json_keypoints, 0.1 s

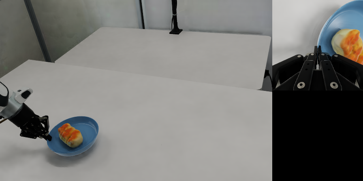R 423 136 55, 26 -33 -91, 52 -75 42, 3. Camera -12 -619 736, 67 49 -55, 51 -85 -13
{"arm": {"points": [392.1, 175.9, 164.3, 416.9, 145.2, 50.4, 429.0, 127.7, 60.1]}}

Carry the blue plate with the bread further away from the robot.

{"arm": {"points": [393.8, 179.4, 175.6, 416.6, 146.8, 61.9, 427.2, 131.9, 70.1]}}
